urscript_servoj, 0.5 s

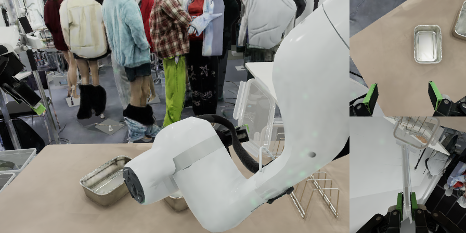R joints 22 0 37 -133 -78 86 -72, 455 -185 237, 72 -68 -11, 57 69 -45, 10. L joints -18 -38 12 -138 1 131 27, 472 346 318, 46 -17 -87, -55 -82 -13, 81. Camera -153 -49 560, 91 5 -41, 3 -100 -5
servoj([0.3896, -0.0016, 0.6400, -2.3255, -1.3665, 1.5049, -1.2582]) # right
rq_move(223) # right
servoj([-0.3219, -0.6602, 0.2023, -2.4161, 0.0217, 2.2848, 0.4787]) # left
rq_move(0) # left

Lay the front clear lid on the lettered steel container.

servoj([0.4212, -0.0482, 0.6655, -2.4483, -1.5164, 1.5940, -1.4878]) # right
rq_move(255) # right
